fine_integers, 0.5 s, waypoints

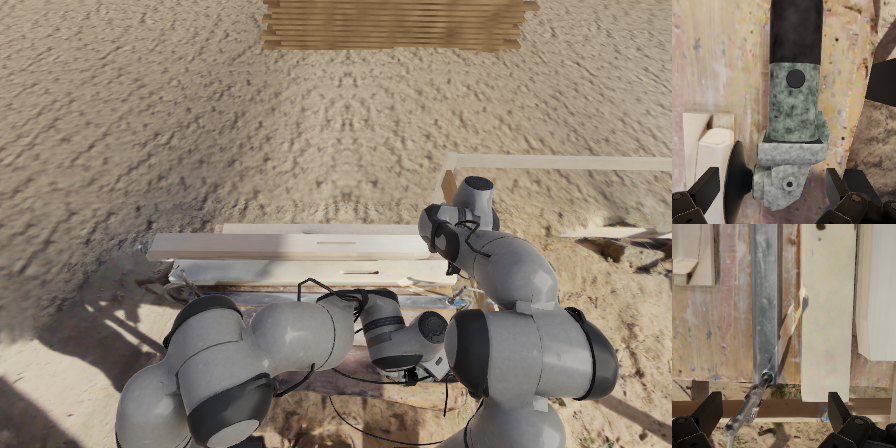R 558 -374 213, -1 0 -100, 100 2 -1, 88. L 279 -230 112, 11 0 -99, -99 -2 -11, 88. Camera -53 -33 1150, 63 1 -78, 3 -100 1
55794,-37429,21278,-21971,-22418,127,8820,27901,-22957,11160,-21901,21440,-1160,8820

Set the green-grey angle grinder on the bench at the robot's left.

55798,-37433,21271,-21975,-22408,129,8820,25959,-26909,10989,-21847,21334,-1303,8820
